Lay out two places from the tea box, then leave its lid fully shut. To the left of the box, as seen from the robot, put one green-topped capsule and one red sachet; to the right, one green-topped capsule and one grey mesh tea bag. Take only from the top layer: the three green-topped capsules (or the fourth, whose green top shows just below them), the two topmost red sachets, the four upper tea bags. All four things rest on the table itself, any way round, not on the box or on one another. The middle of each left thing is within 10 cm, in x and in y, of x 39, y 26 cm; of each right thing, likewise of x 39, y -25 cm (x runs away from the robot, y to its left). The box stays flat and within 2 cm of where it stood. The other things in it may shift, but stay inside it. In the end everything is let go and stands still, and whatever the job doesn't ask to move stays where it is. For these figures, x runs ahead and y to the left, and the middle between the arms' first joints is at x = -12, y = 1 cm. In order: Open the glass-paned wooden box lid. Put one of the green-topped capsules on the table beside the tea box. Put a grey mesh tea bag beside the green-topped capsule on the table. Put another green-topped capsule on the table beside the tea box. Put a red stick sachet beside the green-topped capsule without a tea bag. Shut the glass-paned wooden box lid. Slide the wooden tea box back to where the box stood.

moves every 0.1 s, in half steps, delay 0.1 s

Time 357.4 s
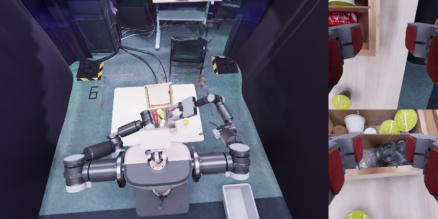C562 R516836418437577510498486599068e604759355 L482841379509599508516507401068e425757338

hold
hold
hold
hold
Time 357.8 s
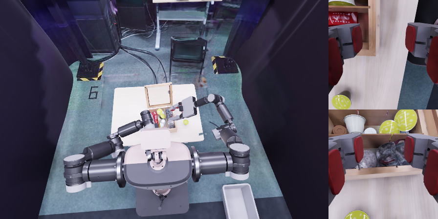C562 R516836418437577510498486599069e604759355 L482841379509599508516507401068e425757338

hold
hold
hold
hold
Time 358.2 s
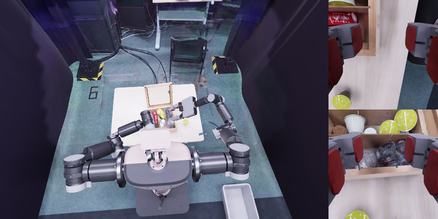C562 R516836418437577510498486599069e604759355 L482841379509599508516507401068e425757338

hold
hold
hold
hold
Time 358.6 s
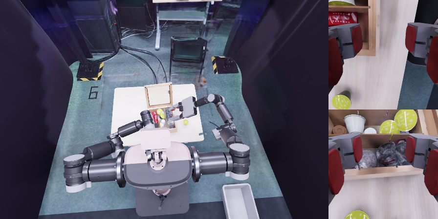C562 R516836418437577510498486599071e604759355 L482841379509599508516507401068e425757338

hold
hold
hold
hold
